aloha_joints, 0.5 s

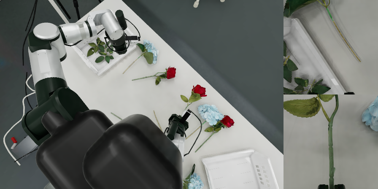R joints -14 -21 32 -104 9 53 -54, 343 -117 95, 61 12 -78, 19 -98 1, 4. L joints -43 76 -38 -82 81 66 109, 373 414 196, 8 -6 -99, -56 -83 0, 24. Camera 153 20 1056, 13 13 -98, 72 -69 0
[-0.754, 1.328, -0.664, -1.430, 1.407, 1.149, 1.908, 0.28, -0.238, -0.372, 0.551, -1.818, 0.159, 0.933, -0.950, 0.05]

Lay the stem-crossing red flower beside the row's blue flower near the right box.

[-0.754, 1.328, -0.664, -1.430, 1.407, 1.149, 1.908, 0.27, -0.225, -0.295, 0.497, -1.714, 0.266, 0.896, -0.853, 0.00]
